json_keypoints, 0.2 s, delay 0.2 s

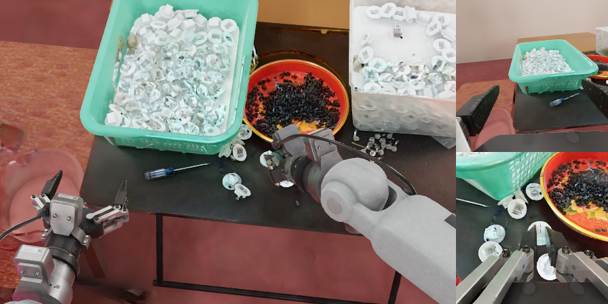R 675 -81 27, 61 34 -71, 49 -87 0, 14. L 546 211 170, 96 -14 -25, -14 -99 0, 100. Camera 12 -14 1095, 53 1 -85, 2 -100 0
{"right": {"points": [601.6, -122.7, 112.0, 666.8, -66.4, 26.7, 683.8, -96.4, 26.8]}, "left": {"points": [431.2, 228.0, 200.2, 537.6, 151.9, 169.9, 554.8, 271.0, 170.1]}}

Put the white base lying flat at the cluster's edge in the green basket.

{"right": {"points": [626.4, -90.4, 202.4, 702.6, -45.6, 120.7, 712.3, -63.0, 122.6]}}
